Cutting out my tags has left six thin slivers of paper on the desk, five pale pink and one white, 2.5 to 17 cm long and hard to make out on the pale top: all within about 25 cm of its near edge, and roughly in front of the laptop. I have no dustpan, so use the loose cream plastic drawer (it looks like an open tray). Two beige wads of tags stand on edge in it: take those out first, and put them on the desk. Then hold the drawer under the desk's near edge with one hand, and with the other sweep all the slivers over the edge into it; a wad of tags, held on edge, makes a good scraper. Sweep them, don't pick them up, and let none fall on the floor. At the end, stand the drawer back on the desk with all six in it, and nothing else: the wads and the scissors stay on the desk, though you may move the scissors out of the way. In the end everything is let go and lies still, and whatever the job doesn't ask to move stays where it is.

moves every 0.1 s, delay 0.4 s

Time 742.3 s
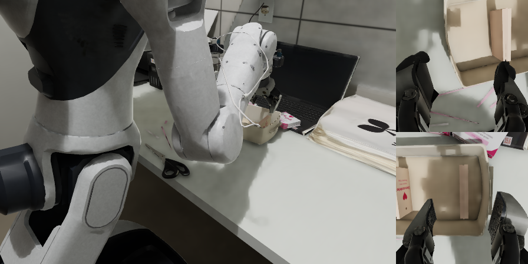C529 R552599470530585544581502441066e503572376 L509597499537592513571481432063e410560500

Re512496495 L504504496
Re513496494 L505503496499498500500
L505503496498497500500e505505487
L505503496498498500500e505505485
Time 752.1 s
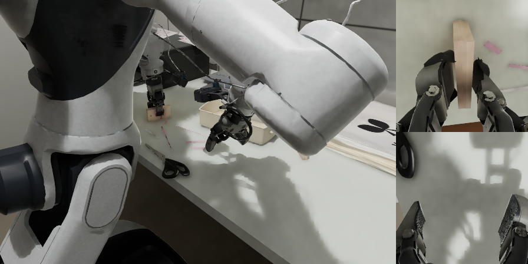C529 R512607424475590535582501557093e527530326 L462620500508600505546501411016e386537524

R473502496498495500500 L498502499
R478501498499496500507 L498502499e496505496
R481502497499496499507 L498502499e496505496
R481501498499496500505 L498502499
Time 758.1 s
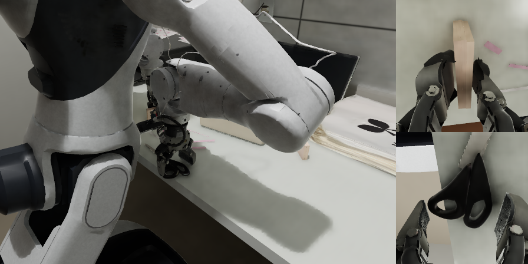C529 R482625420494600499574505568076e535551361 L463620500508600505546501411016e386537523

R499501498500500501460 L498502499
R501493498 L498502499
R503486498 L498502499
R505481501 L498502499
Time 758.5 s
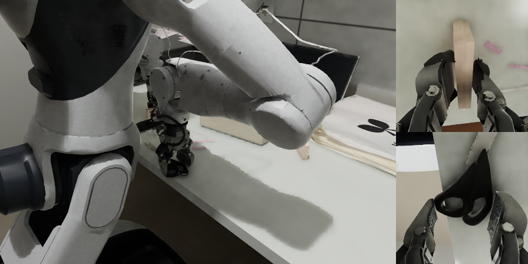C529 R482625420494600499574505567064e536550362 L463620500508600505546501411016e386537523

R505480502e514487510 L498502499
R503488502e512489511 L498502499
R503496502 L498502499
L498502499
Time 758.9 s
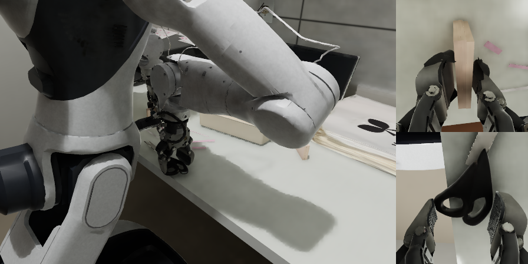C529 R482621419493600498573506568064e537549361 L463620500508600505546501411016e386537523

L498502499
L498502499
L498502499
L498502499
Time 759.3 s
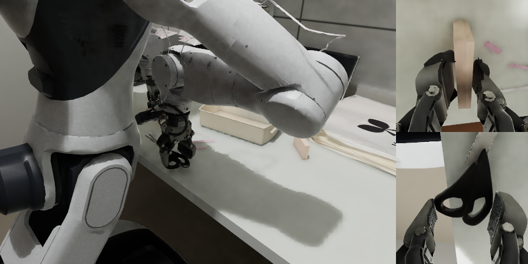C529 R483617420493600499574506568064e540545362 L463620500508600505546501411016e386537523

L498502499
L498502499
L498502499
L498502499
L498502499
L498502499
R515500499 L498502499
R530500497 L498502499
R540500497500500499490 L498502499
R528500499e511479493 L498502499
R528500499e511479495 L498502499
R533500497 L498502499
R541500496 L498502499
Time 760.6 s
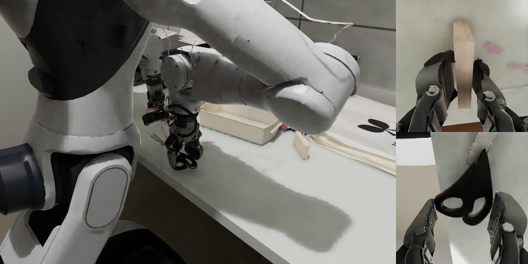C529 R492617418492600499572507569064e542540358 L463620500508600505546501411016e386537523

R527500498500500499490 L498502499
R528500499 L498502499
R532500498 L498502499
R541500497 L498502499
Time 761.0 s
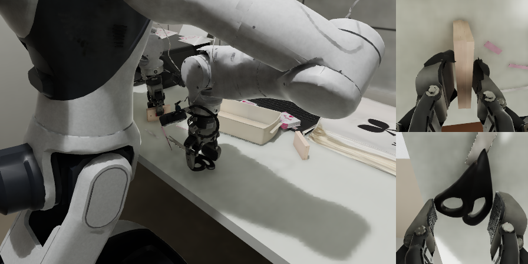C529 R503617417492600499572507569064e545532353 L463620500508600505546501411016e386537523

R528500499 L498502499
R528500498500500499490 L498502499
R532499498 L498502499
R541499497 L498502499
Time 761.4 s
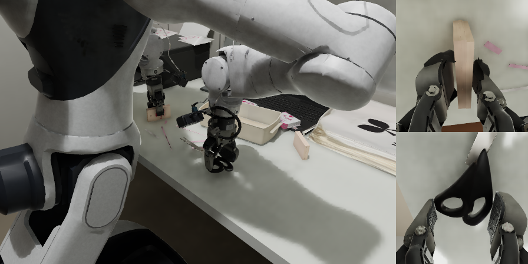C529 R513618416492600499572506569064e546527349 L463620500508600505546501411016e386537523

R528499499 L498502499
R527500498 L498502499
R532500498500499500490 L498502499
R541500497 L498502499
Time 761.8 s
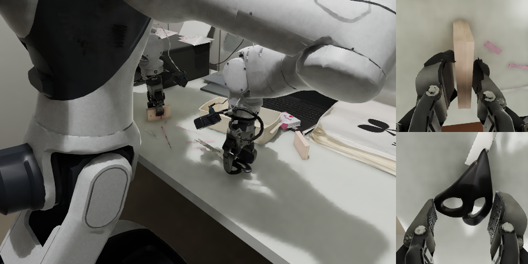C529 R525618414492600499571506570064e546523345 L463620500508600505546501411016e386537523

R529499499 L498502499
R528499498 L498502499
R533499497 L498502499
R542499496 L498502499
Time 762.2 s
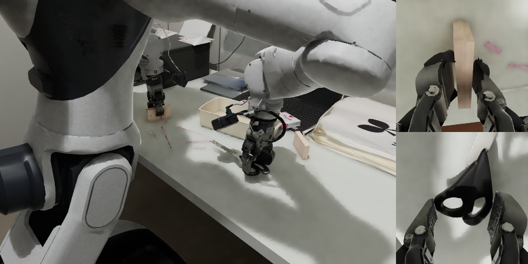C529 R536618413492600498570507571064e545520343 L463620500508600505546501411016e386537523

R528499499500500499490 L498502499
R526505499 L498502499
R530510498 L498502499
R534512497 L498502499
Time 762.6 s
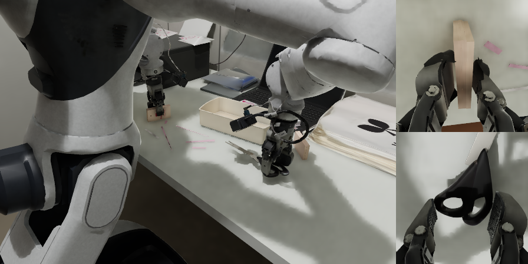C529 R548618411492600498570507571064e545519343 L463620500508600505546501411016e386537523

R520513499 L498502499
R508514500 L498502499
R502508500500500500525 L498502499
R501503500500500500525e503495504 L498502499
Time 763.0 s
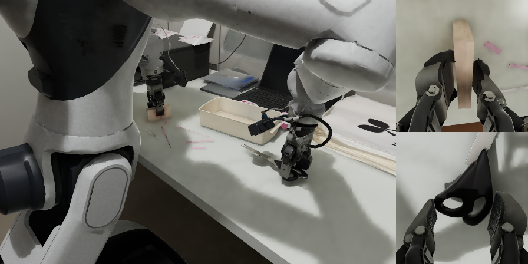C529 R560620410493600498570506571064e546519344 L463620500508600505546501411016e386537523

R500500500500500500521e503493503 L498502499
R501497500500499500505 L498502499
R498478505505500503500 L498502499
R495460507509500507500 L498502499
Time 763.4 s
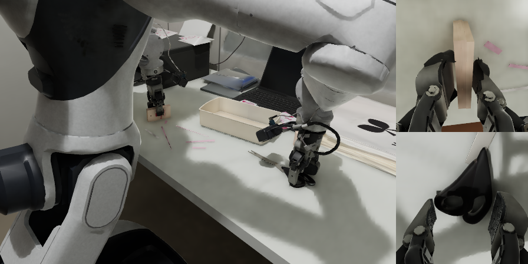C529 R564624410493600499570506571074e546521346 L463620500508600505546501411016e386537523

R492458521512500508500 L498502499
R487466533512499509500 L498502499
R484475535510497509500 L498502499
R487480533509497507500 L498502499
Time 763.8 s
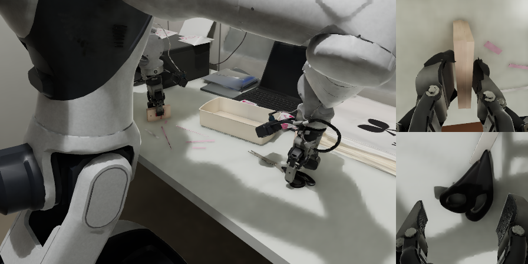C529 R562619410489599503570506572087e547518345 L463620500508600505546501411016e386537523

R488483529508498506500 L498502499
R487484528508498506500 L498502499
R485486529508498507500 L498502499
R486489527507498507500 L498502499
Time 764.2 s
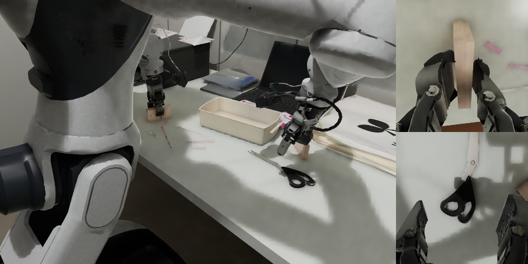C529 R556606422476596517567503574087e546515342 L463620500508600505546501411016e386537523

R485491527506498508500 L498502499
R484493529507497509500 L498502499
R485494528506497508500 L498502499
R485497527505498507492 L498502499
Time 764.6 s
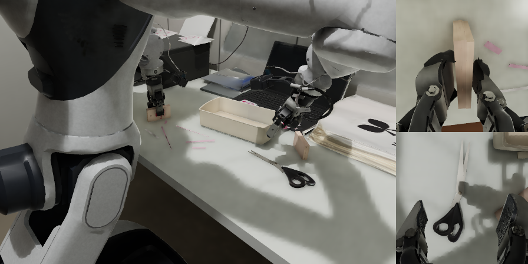C529 R551600434467590528565501576087e548514346 L463620500508600505546501411016e386537523

R483497529506498508492 L498502499
R484498526506497508495 L498502499
R492499516504498505500 L498502499
R493501512503499504495 L498502499
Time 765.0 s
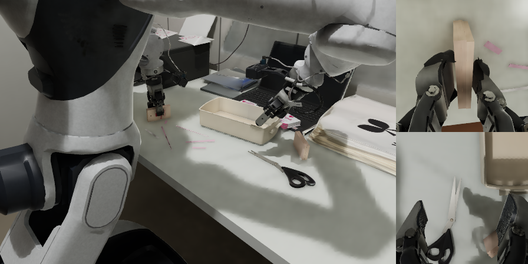C529 R543597447454581536562501578085e551515354 L463620500508600505546501411016e386537523

R492501513503499504495 L498502499
R492500513502499504500e504495515 L498502499
R495499512502499503500e505492515 L498502499
R497500508502499502500 L498502499
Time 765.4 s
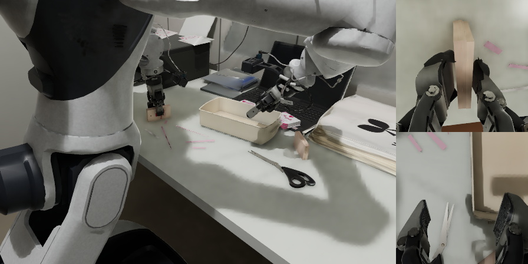C529 R539596454447575540560501580079e553516359 L463620500508600505546501411016e386537523

R497501507 L498502499
R496501507501499502500 L498502499
R496500507e503494511 L498502499
R496500507501499502500e503491511 L498502499
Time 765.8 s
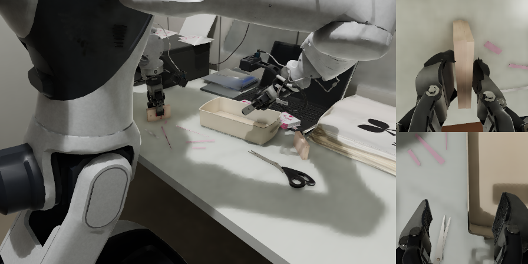C529 R536595459442570542559501581076e554516364 L463620500508600505546501411016e386537523

R498500505 L498502499
R500501502 L498502499
L498502499
L498502499
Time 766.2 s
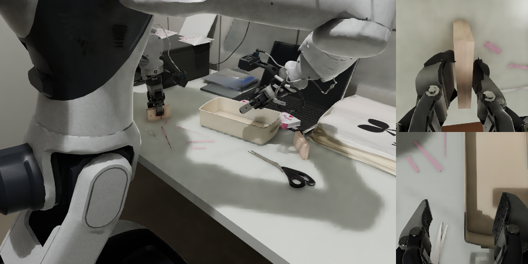C529 R534595462440567543558501581076e554515366 L462620500508600505546501411016e386537523

L498502499
L498502499
L498502499
L498502499
L498502499
L498502499
L498502499
L498502499
L498502499
L498502499
R498515501500500500471 L498502499
R496530503500500500471 L498502499
R495526500500500501482 L498502499
R496519499500500501483 L498502499
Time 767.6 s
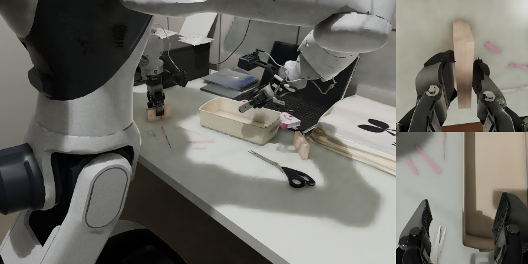C529 R534595463439567543558501581076e555515369 L463620500508600505546501411016e386537523

R498518501500500501486e500501512 L498502499
R497520500499500501488e500501515 L498502499
R499520499499500500495 L498502499
R500516500500500500495 L498502499
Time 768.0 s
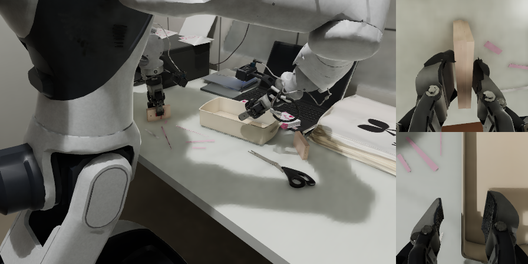C529 R533604463440567543558500581045e554518372 L463620500508600505546501411016e386537523

R498515499 L498502499
R499509499500500500470 L498502499
R499503499500500500471e501497504 L498502499
R499500500500500501484e501496503 L498502499
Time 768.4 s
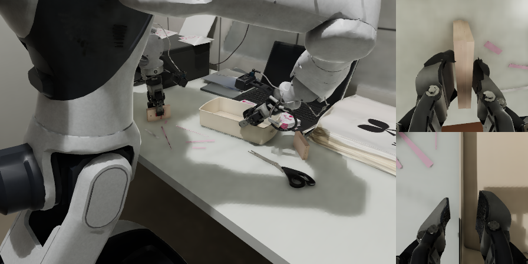C529 R533611464439567543558500581031e554519376 L463620500508600505546501411016e386537523

L498502499
L498502499
L498502499
R499492499 L498502499
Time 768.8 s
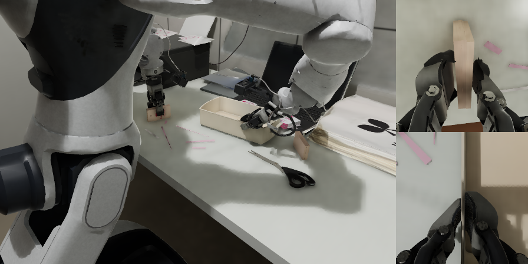C529 R533614464439567543558500581003e554520378 L463620500508600505546501411016e386537523

R499485499 L498502499
R501480501 L498502499
R501478503 L498502499
R501485504e503487499 L498502499
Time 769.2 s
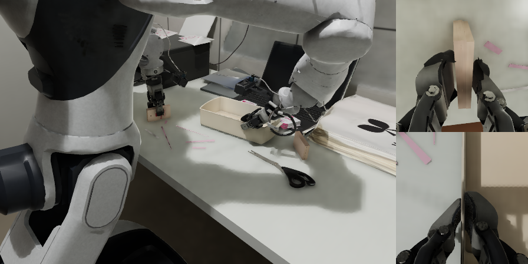C529 R533614464439567543558501581003e554520378 L462620500508600505546501411016e386537523

R501492504e502491502 L498502499
R501498501 L498502499
R500498502 L498502499
R500497502 L498502499
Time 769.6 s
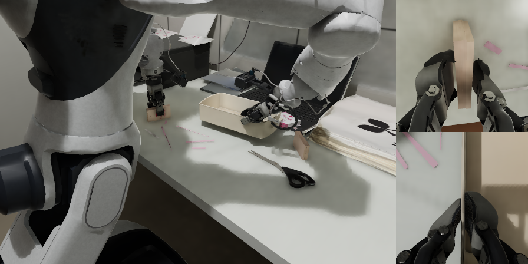C529 R532607463439567543558501581003e555516376 L462620500508600505546501411016e386537523

R500497502 L498502499
R500498502 L498502499
L498502499
L498502499
L498502499
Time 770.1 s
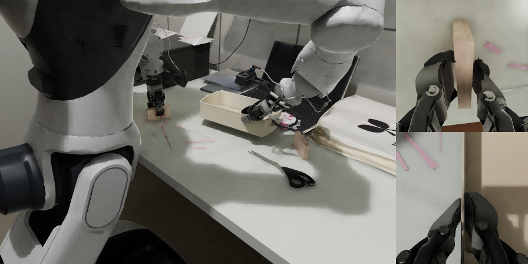C529 R533607463439567543558501581003e555515376 L462620500508600505546501411016e386537523

L498502499
L498502499
L498502499
R497500485500501499498 L498502499
R494500470500502499498 L498502499
R493501460499503500498 L498502499
R495501475 L498502499
R495500477500501500498 L498502499
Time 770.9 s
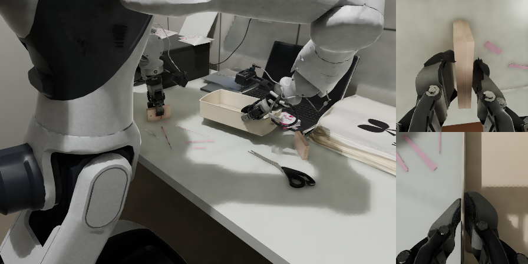C529 R532606463439567543558500581003e555515375 L462620500508600505546501411016e386537523

R494500470501502500498 L498502499
R493501462 L498502499
R495500475500502500498 L498502499
R495499477 L498502499
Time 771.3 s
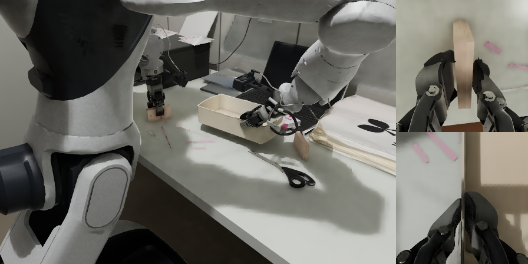C529 R530607452441567545561500580003e554513363 L463620500508600505546501411016e386537523

R494500470500502500498e490493472 L498502499
R493501462499503500498 L498502499
R495500476 L498502499
R495500477500502500498 L498502499
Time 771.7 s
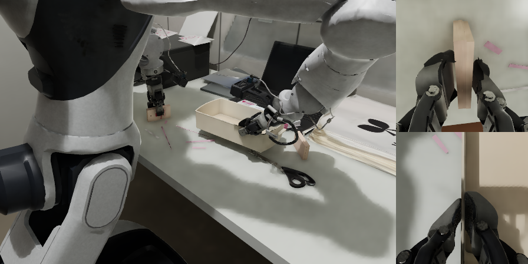C529 R528607441442567547563499578003e551511352 L463620500508600505546501411016e386537523

R494500470501502500498 L498502499
R492501462500503500498 L498502499
R495500477 L498502499
R494499477500502500498 L498502499
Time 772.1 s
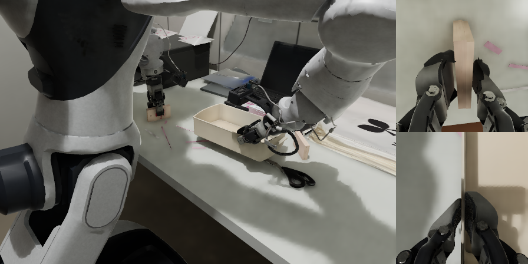C529 R525607429444567548565500576003e547510342 L463620500508600505546501411016e386537523

R493499470500502500498 L498502499
R492501462500504501498 L498502499
R495500477 L498502499
R494501476 L498502499
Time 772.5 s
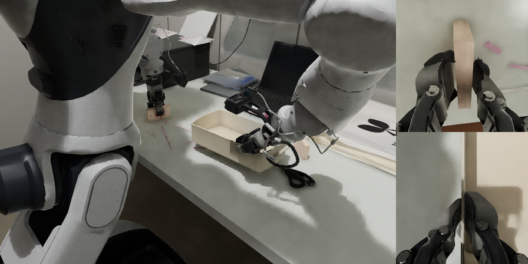C529 R523606417446567550567498574003e539509330 L462620500508600505546501411016e386537523

R491499470500502500498 L498502499
R491501463499504500498 L498502499
R494500478 L498502499
R493500478500502500498 L498502499
